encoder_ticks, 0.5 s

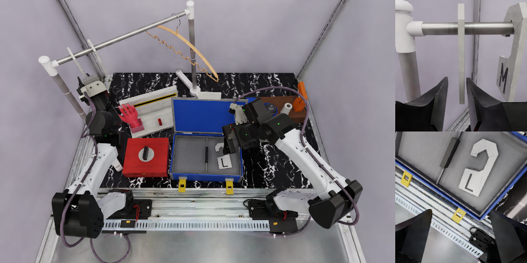R joints 31 70 71 -63 -16 10, 191 -127 204, 26 45 -86, 45 -84 -30, 81. L joints -4 63 43 55 -34 23, 340 392 418, 71 51 48, 59 -80 -2, 24. Camera -171 12 947, 50 0 -86, 0 -100 0
2396,2845,2857,1331,1870,2165,81,1998,2766,2543,2669,1659,2307,24

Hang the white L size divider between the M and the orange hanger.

2606,2901,2795,1345,2174,2508,82,1915,2696,2484,2702,1598,2360,25
